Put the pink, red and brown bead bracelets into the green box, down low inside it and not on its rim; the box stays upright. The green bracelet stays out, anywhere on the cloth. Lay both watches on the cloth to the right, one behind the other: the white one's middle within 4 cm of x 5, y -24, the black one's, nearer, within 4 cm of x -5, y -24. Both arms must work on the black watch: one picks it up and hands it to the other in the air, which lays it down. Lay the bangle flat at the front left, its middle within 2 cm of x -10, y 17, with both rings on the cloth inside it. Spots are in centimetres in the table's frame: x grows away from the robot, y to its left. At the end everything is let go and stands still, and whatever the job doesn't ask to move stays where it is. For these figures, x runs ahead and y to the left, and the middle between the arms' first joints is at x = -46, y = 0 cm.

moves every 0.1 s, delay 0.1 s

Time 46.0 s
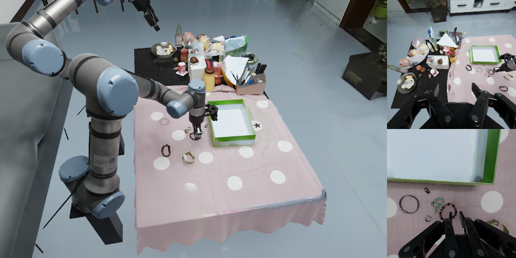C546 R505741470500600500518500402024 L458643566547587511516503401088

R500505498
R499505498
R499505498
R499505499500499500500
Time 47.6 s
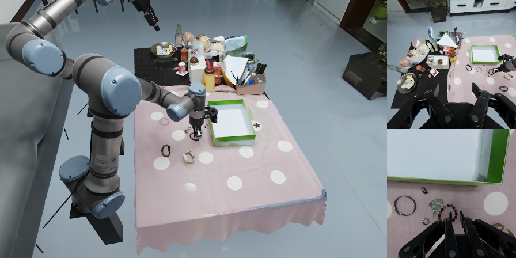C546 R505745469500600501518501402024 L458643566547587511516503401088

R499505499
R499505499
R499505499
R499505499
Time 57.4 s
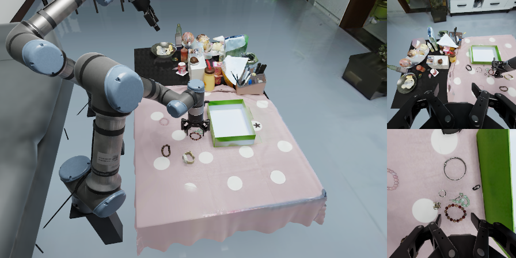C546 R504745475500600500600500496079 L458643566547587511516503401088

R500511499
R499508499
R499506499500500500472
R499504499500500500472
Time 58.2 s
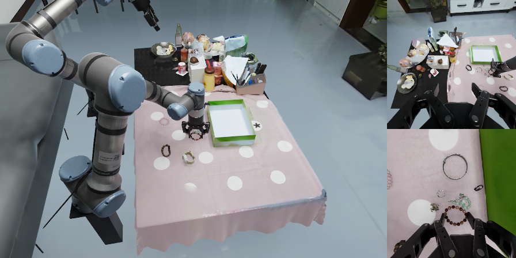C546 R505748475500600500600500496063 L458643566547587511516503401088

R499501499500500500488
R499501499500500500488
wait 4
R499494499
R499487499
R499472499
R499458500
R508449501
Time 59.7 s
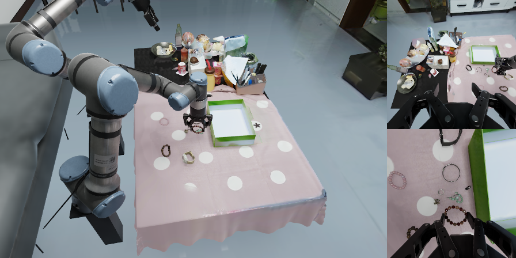C546 R508733475500600500600500496061 L458643566547587511516503401088

R564444498
R558453498
R551460498
R535473498
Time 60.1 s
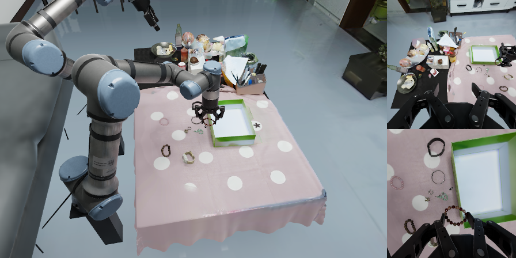C546 R522720474500600500600500496061 L458643566547587511516503401088

R522483499
R512491499
R505495500
R502498500
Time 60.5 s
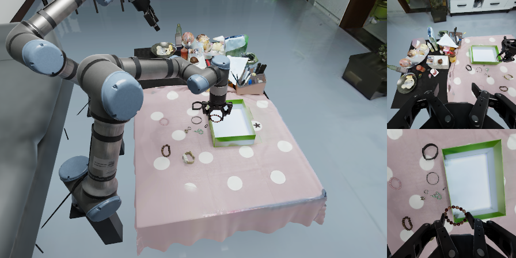C546 R529715474500600500600500496061 L458643566547587511516503401088

hold
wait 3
R507509501
R525531502
R547560503
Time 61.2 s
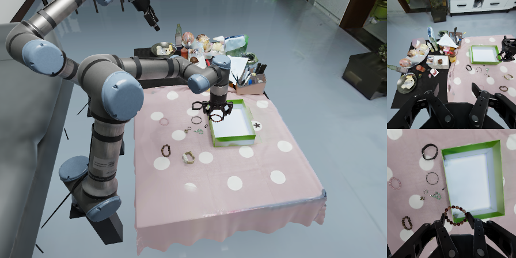C546 R530715474500600500600500496061 L458643566547587511516503401088

R565587501
R571601497
R562593495
R544568495
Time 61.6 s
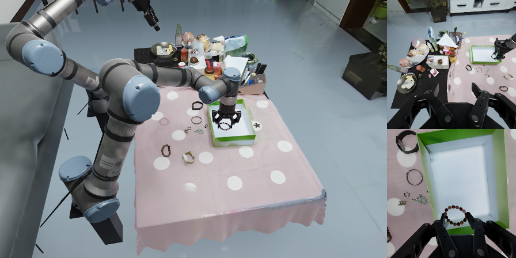C546 R543733475500600500600500496061 L458643566547587511516503401088

R527543496
R514523498
R507511499
R503505499
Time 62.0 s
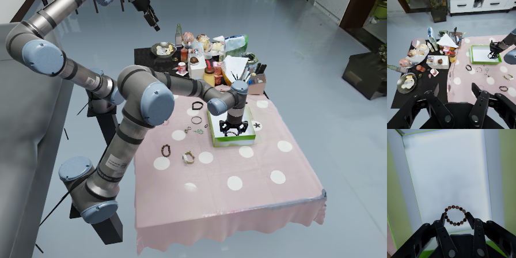C546 R551746474500600500600500496061 L458643566547587511516503401088

R501502500
hold
hold
R499498500
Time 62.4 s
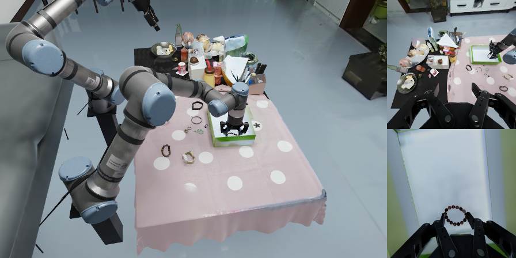C546 R552747474500600500600500496061 L458643566547587511516503401088

R499498500
R499498500
R499498500
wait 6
R500500500500500500514
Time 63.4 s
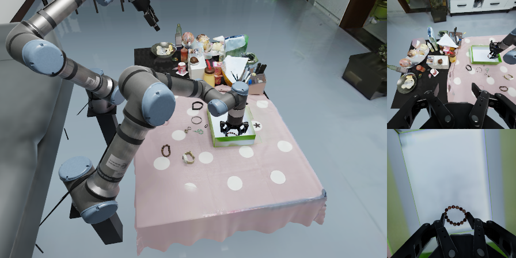C546 R552747474500600500600500496061 L458643566547587511516503401088

R500500500500500500512
R500500500500500500512
R500500500500500500512
R500492500
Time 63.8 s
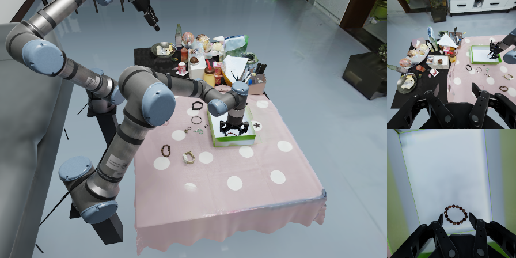C546 R552747474500600500600500496072 L458643566547587511516503401088

R500485500
R497470499500498500487
R494457499500497500487
R479449495500493500487
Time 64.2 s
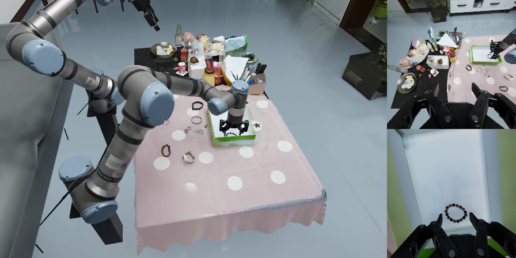C546 R551744473499600500600500496073 L458643566547587511516503401088

R465445491500488500490
R450444487500484500500
R440445484500481500500
R444452485500482500500
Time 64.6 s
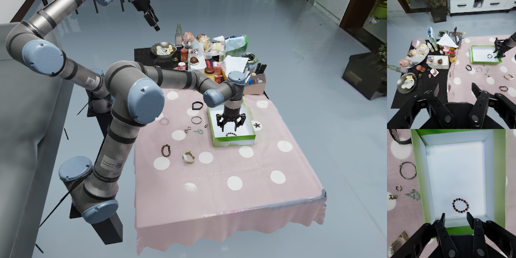C546 R544731472500600500600500505060 L458643566547587511516503401088

R450460486500484500500
R465473490500489500500
R478483493500493500500
R488491496500497500500
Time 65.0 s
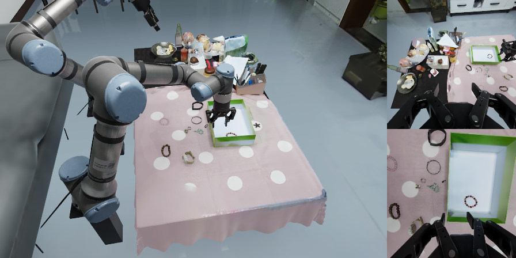C546 R532721468500600500598500518060 L458643566547587511516503401088

R494496498
R497498499
hold
hold
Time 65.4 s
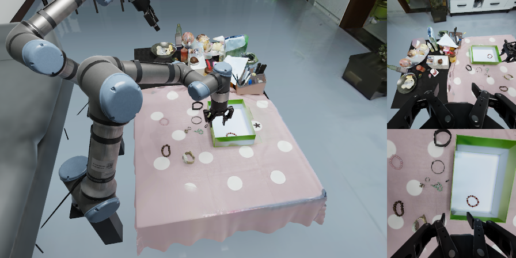C546 R530719468500600500598500520060 L458643566547587511516503401088

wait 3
R495502501
R481505502
R459510502
R435516500
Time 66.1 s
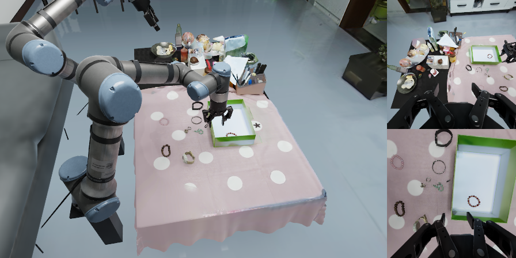C546 R528719468499600500598501520060 L458643566547587511516503401088

R412523495
R393529487
R382535478
R378539468
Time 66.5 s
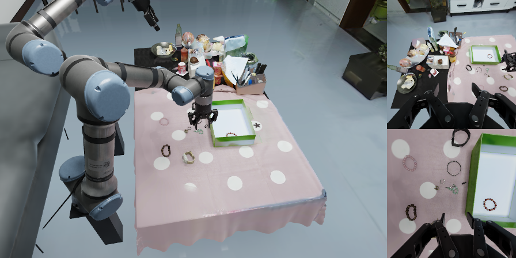C546 R509724467500600500598501520060 L458643566547587511516503401088

R407531472
R413531466
R422530464
R430528463
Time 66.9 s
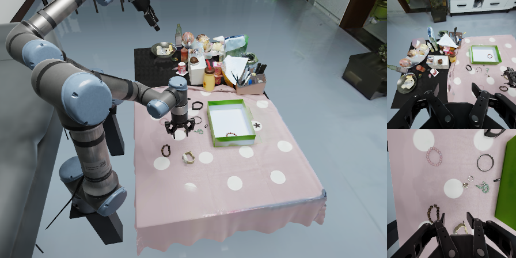C546 R484732460500600500598500520060 L458643566547587511516503401088

R444523468
R462516477
R478510486
R488505493
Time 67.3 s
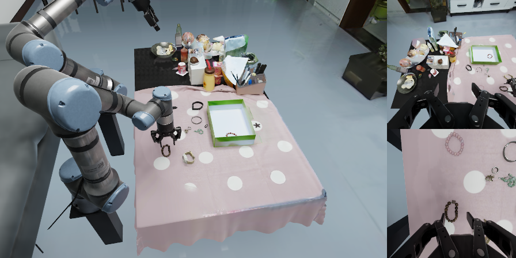C546 R469738452500600500598500520060 L458643566547587511516503401088

R494502497
R497501499
hold
hold
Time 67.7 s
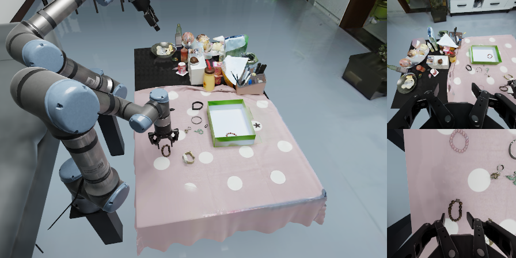C546 R467739451500600500598500520060 L458643566547587511516503401088

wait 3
R501504500
R501509499
R501513499
R501516498
R501518498
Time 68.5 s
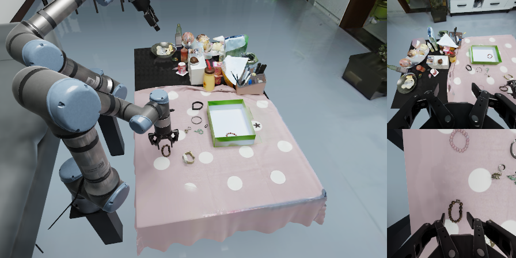C546 R467740451500600500598500520060 L458643566547587511516503401088

R501519499
R501517499
R500514499
R500511499
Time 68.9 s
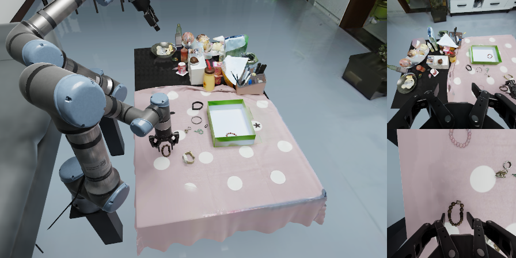C546 R467744451500600500598500520060 L458643566547587511516503401088

R500508499
R500506499500500500471
R500504499500500500471
R500502499500500500471
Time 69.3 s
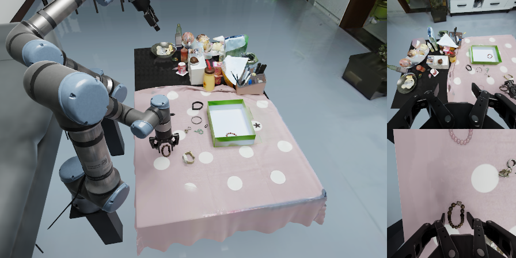C546 R467746451500600500598500520060 L458643566547587511516503401088

hold
R500501499500499500485
R500501499500499500488
R500501499500500500488
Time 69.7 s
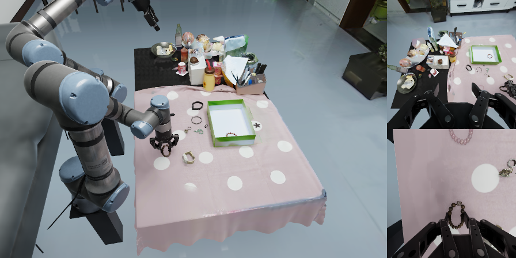C546 R467747451500600500598500520042 L458643566547587511516503401088

R500501499500500500488
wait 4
R500493499
R500486499
R509472504499504500490
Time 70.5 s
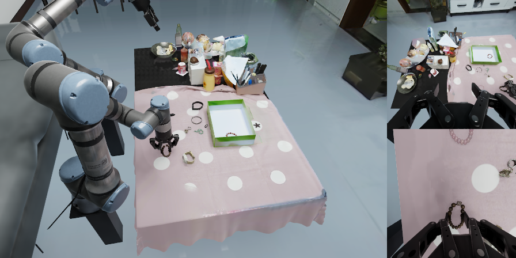C546 R467747450500600500598500520042 L458643566547587511516503401088

R518459510500508500490
R533451518500515500490
R545446523500520500490
R555444528500524500490
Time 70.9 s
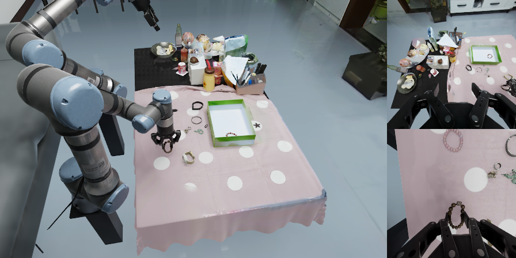C546 R471739452500600500599500514042 L458643566547587511516503401088

R560443530500527500490
R563444531500528500490
R564444532500529500490
R565444532500529500490
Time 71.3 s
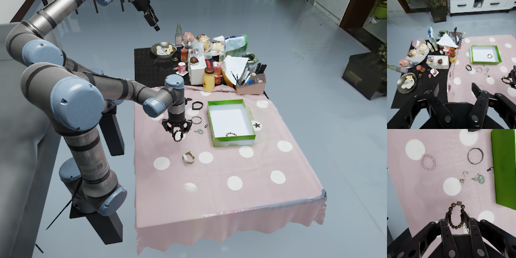C546 R485726459500600500600500493042 L458643566547587511516503401088

R565444532500529500490
R557451528500525500490
R548458524500522500490
R533471516500515500490
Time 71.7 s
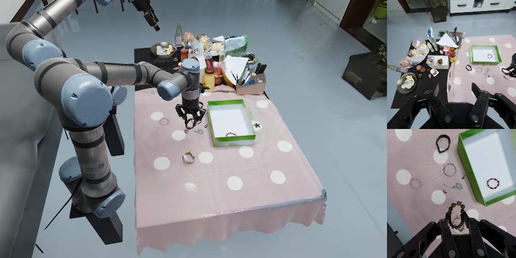C546 R500713467500600500595500470042 L458643566547587511516503401088

R520482510500509500490
R511490506500505500490
R505494503
R503497502
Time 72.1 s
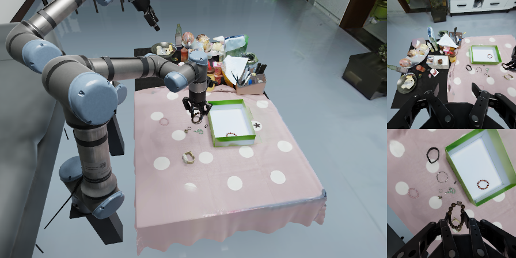C546 R506708470499600500592500461042 L458643566547587511516503401088

R501498501
hold
hold
hold
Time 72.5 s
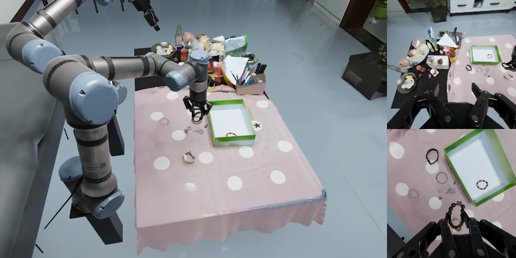C546 R506707470499600500592500460042 L458643566547587511516503401088

hold
R506503504
R523512515
R547528530
R572547544
R592569553
R577560543
